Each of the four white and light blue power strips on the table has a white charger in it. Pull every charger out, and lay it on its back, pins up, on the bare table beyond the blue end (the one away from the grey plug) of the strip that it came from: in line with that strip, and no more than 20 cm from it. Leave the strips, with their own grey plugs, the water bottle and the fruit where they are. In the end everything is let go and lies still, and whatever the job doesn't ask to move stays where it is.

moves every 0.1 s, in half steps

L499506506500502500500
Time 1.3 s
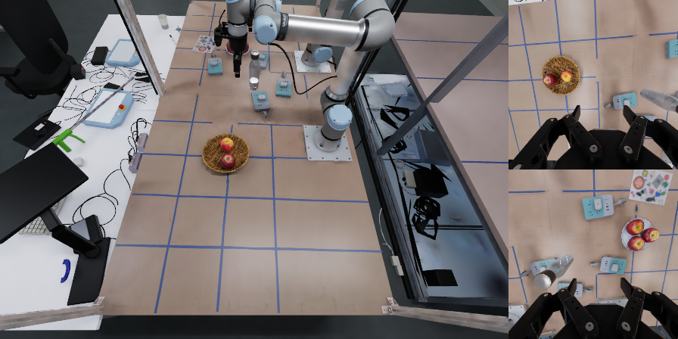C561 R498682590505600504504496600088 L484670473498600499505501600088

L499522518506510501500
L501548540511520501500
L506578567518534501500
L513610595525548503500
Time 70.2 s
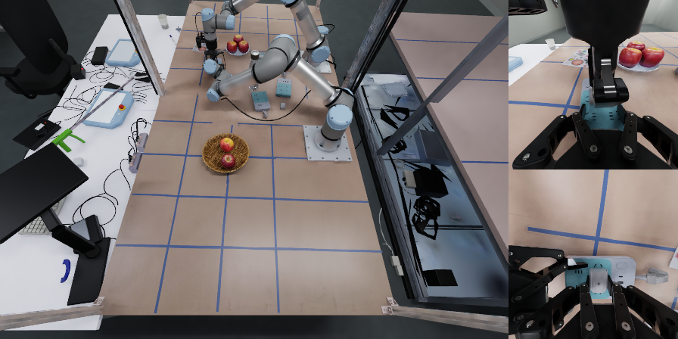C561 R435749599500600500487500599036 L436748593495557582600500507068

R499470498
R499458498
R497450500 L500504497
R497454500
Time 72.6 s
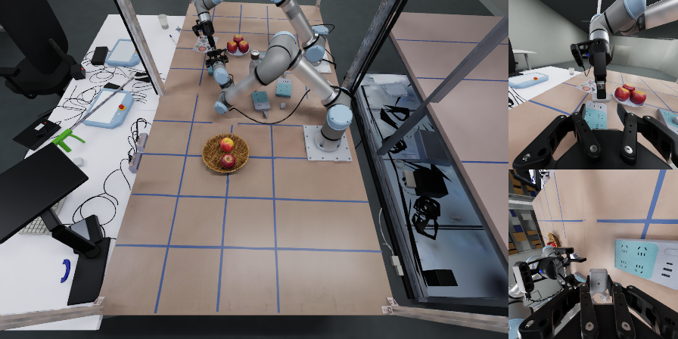C561 R441722587530563429502574567036 L442720580478523595595486526068

R515448467439502475490 L522448470533484494500
R514448466439504475490 L520454474533484494500
R512448467440504474490 L518458481533484494500
R513448469440504474490 L516462487532482495500
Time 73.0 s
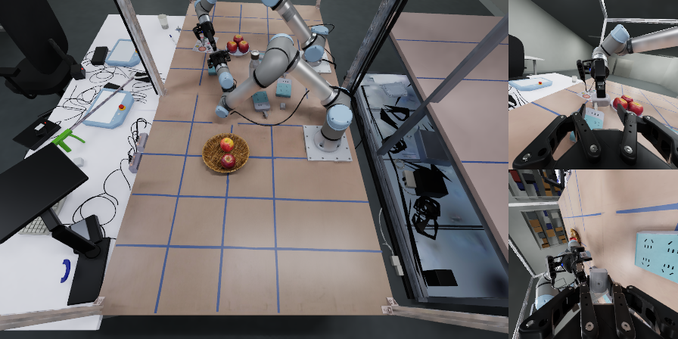C561 R443716583535540415512588546036 L444714577472511595593479530068

R513448469440504474490 L512460496531482493500
R513448469440502474490 L508456504529484495500
R515442465450502479490 L506448511525488496500
R517438461458502483490 L503440513519490498500
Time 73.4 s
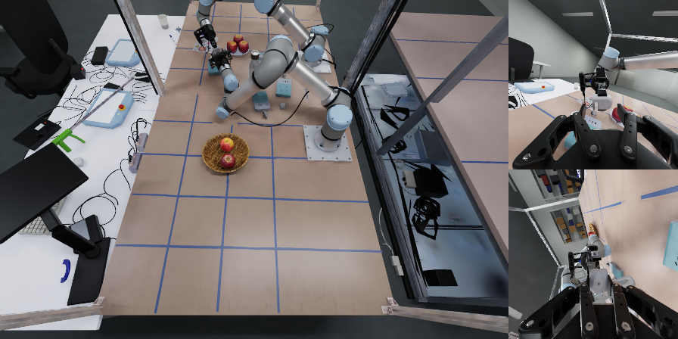C561 R445710580537517409521594526036 L445710577466502594590473533068

R517442461470502488490 L503440507512494498500
R515446462482502494490 L504444502507496499500
R510462471491500495490 L503452497
R506476479 L503466497
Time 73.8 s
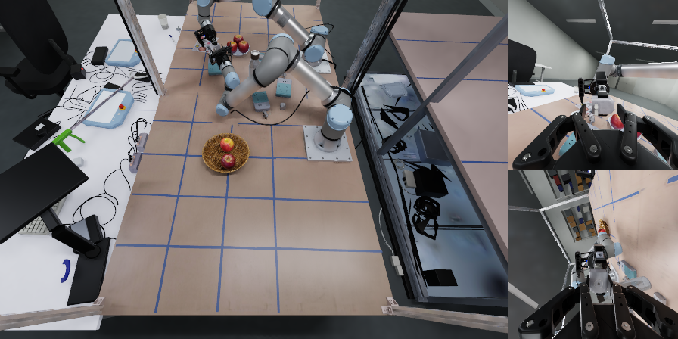C561 R447703575536504407526596514036 L445704578463497593589471534068

R504484486 L503478497
R502490493 L502486499
R502494496 L502490499
R500496497 L500494500
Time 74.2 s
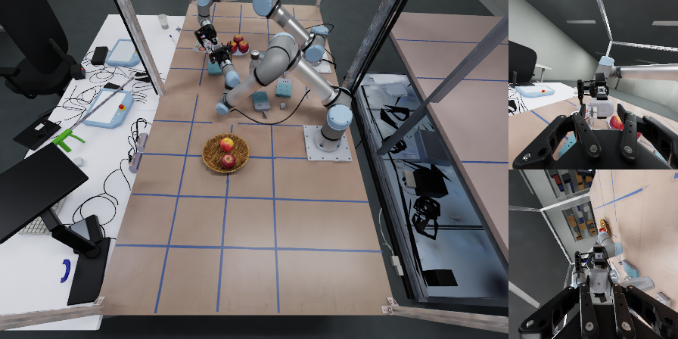C561 R447702574537503407526596514036 L446702578463497593589471534068

R500498497
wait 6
L500504500
L500504500
L500504500
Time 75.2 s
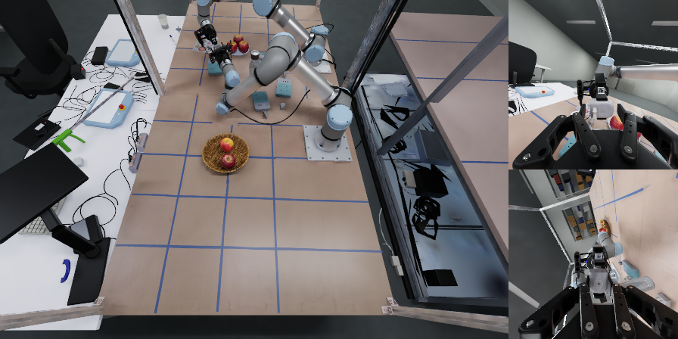C561 R447702574537503407526596514036 L446701578463497593589471534068

hold
hold
hold
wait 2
L500500500500500500460
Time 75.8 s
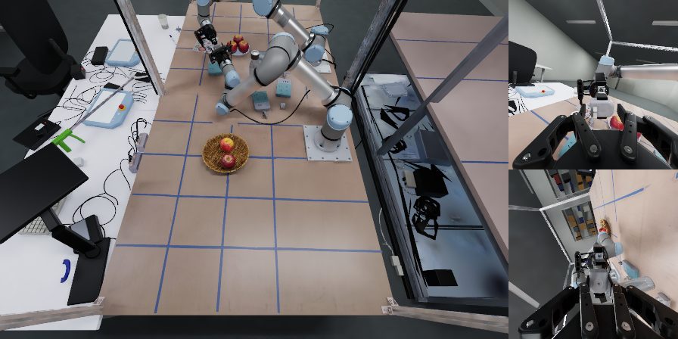C561 R447702574537503407526596514036 L446702578463497593589471534068

L500500500500500500460
L500500500500500500460
hold
L500500500500500500460
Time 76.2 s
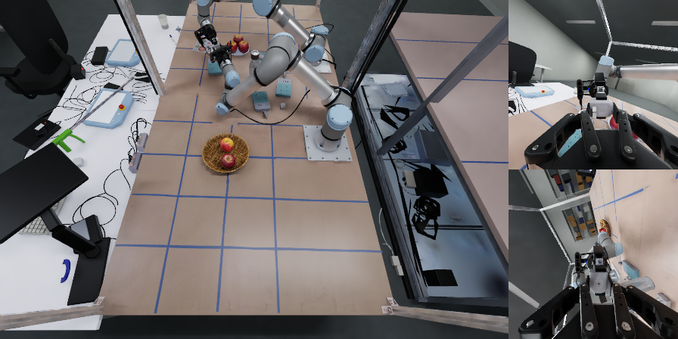C561 R447702574537503407526596514036 L446702578463497593589471534046

L499500498500500500460
L499500498500500500460
L499500498500500500460
R503500500500500500532
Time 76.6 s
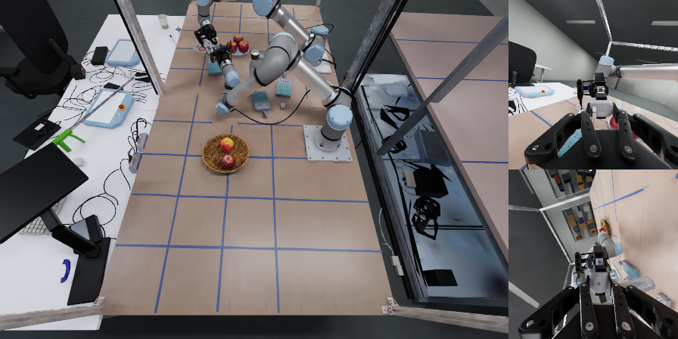C561 R447702574537503407526596514036 L446702578463497593589471534046

R501500502500500500532
R496498511500500500532 L503504487
R492498522501500502532 L505506478
R497498531500500503531 L506516472499498498490
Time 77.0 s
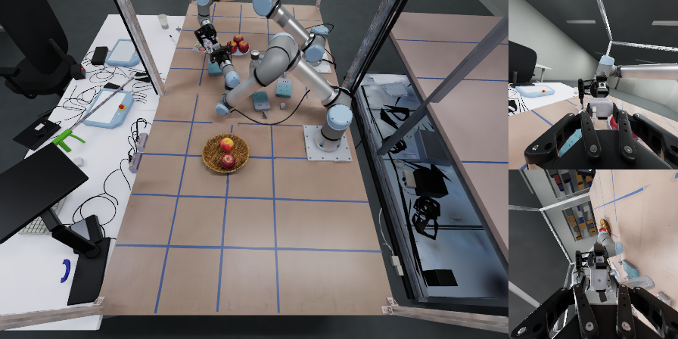C561 R447701575537503407526596514061 L446703577463497593589471534046

R502500537500500503514 L507524474497498497490
R513504536500500510500 L503530475492494491490
R524504532501500514500 L500534477489492486490
R533504528503500529500 L495538481481486477490
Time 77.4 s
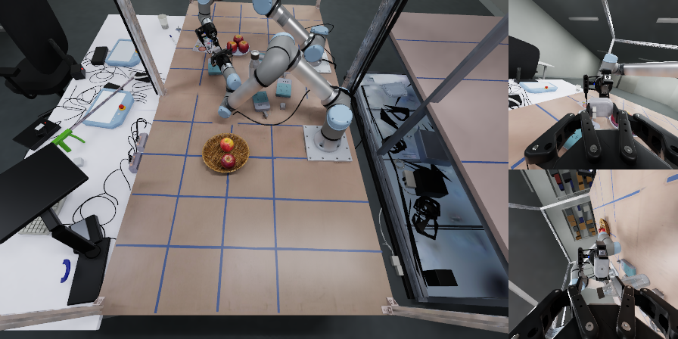C561 R448702579537504407524596514068 L446706574462500592588469536046

R537502524503498539500 L493542482475480469490
R540504521505498550500 L492544483470476463490
R540504521505496557500 L494546487465474459490
R542504520506496562500 L496546485463474458490
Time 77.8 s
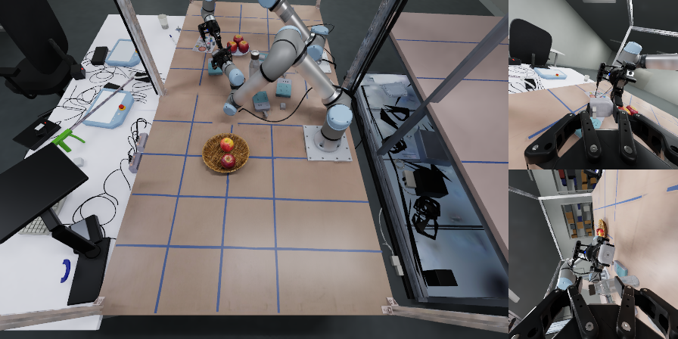C561 R453703582536513408505599515068 L445712572454517587578461549046

R542504520506496565500 L496548485462474456490
R542506520507496566500 L497548484464474455490
R542506520507496566500 L496548483462472453490
R540506521506496567500 L498546481462472453490
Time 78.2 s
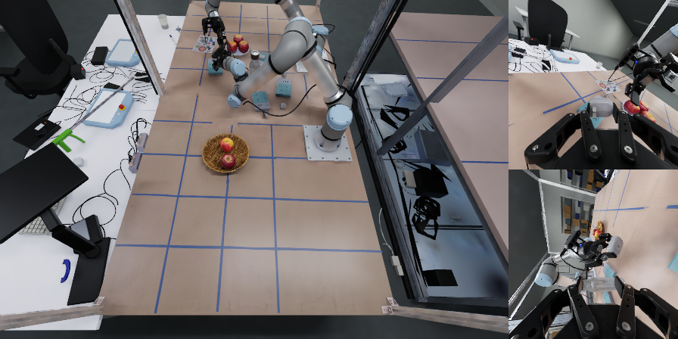C561 R458703584533523409482597518068 L444717570451537579566457561046

R540504521506496567500 L498546481462472453490
R540504521506496567500 L498546481462472453490
R540504521506496567500 L498544481462472453490
R540504521507496566500 L496542483462472456490
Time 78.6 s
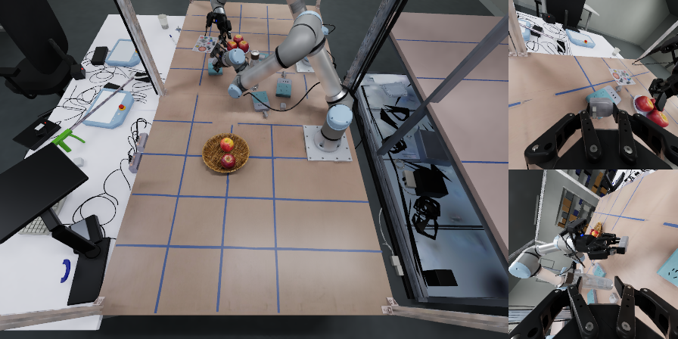C561 R463704587526535410452586519068 L443724568452561563547456577046

R540504521507496566500 L496542483462472456490
R540504521507496566500 L496540483462472456490
R540504521506496567500 L498540481464472455490
R539504523506496567500 L498538481464472455490
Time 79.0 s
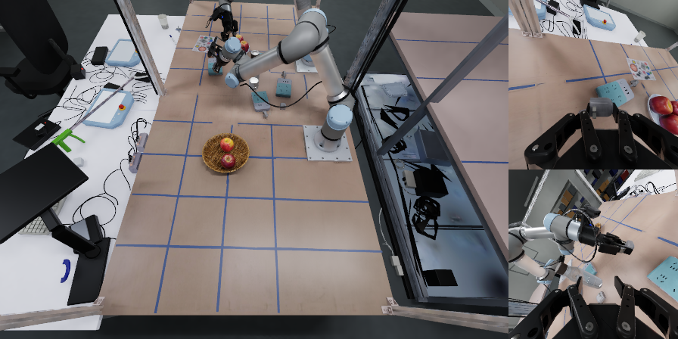C561 R468705589518542411433572520068 L442730566458576549531461587046

R539504523506496567500 L498538481464472455490
R539502523506496567500 L498542481462472453490
R539502523506496567500 L498544481462472453490
R539502523507498566500 L498544481462472453490
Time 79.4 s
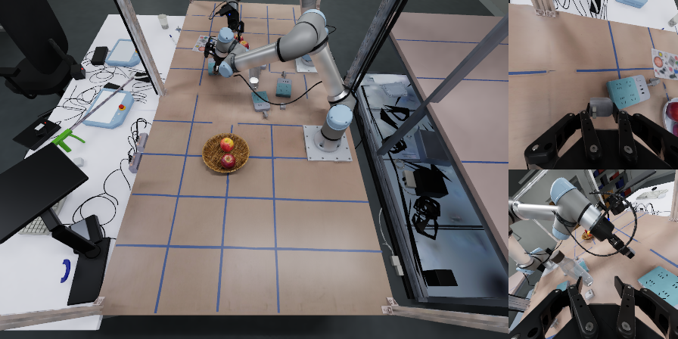C561 R473705592506548413414547520068 L442735563471591530512473595046

R537502524507498566500 L498544481462472453490
R537502524507498566500 L498544481464472455490
R536502522506496565500 L499544483465472456490
R527502517505498550500 L500534487471478467490
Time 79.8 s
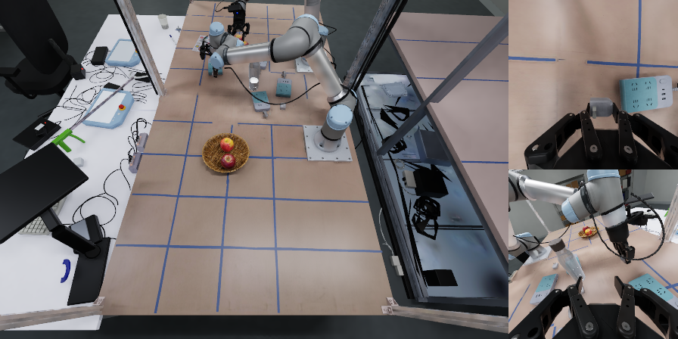C561 R477706595494550414405525520068 L441740561485598514498485599046

R527502517505498542500 L501532489476482473490
R525500516504498533500 L501530489480486478490
R524500514503498529500 L501528492485488481490
R524500514502498522500 L499528493489492486490
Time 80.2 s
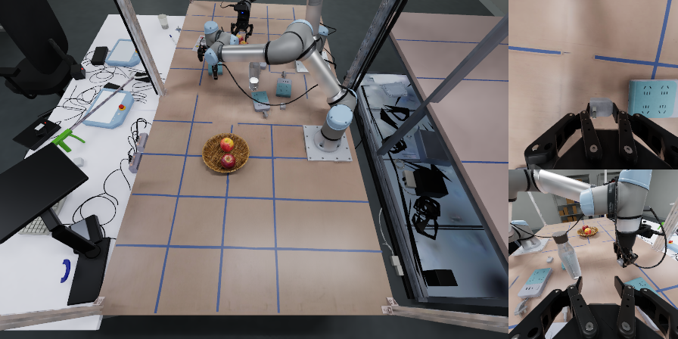C561 R481706597486550415402507520068 L441744560496600503489497599046

R521500514501500517500 L498528494492494491490
R521500514502500512500 L499528496495496494490
R517500512502500509500 L499526496496498495490
R517500512 L500524497
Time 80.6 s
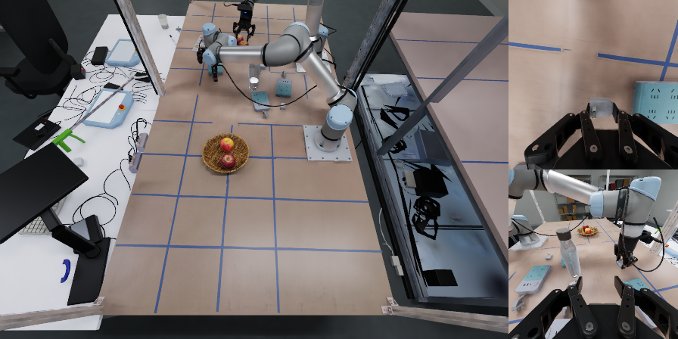C561 R484706598484550415402501519068 L441748559499600500487500599046

R516500510 L499522498
R515500509 L499520498
R515500509 L499518498
R513500507 L499516498
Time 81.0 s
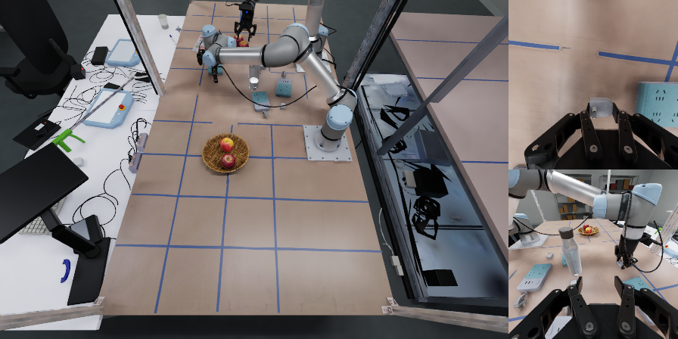C561 R486706600484550415402500519068 L441750559500600500487500599046

R511500507 L499514498
R509500505 L499514498
R508500507 L500514500
R507500505 L500512500
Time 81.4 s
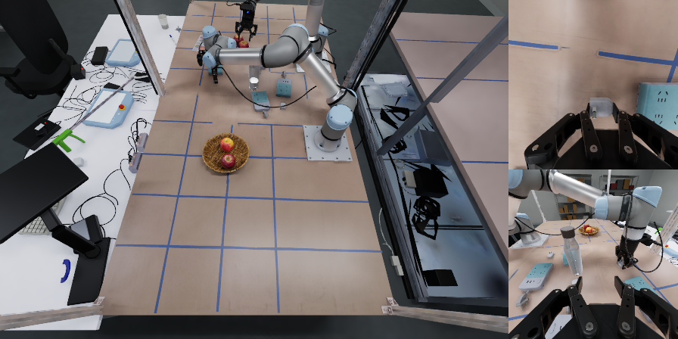C561 R487706600483550415402500519068 L441751559500600500487500599046

R507498505 L500512500
R507498505 L500512500
R507498505 L500512500
R507500505 L502512499
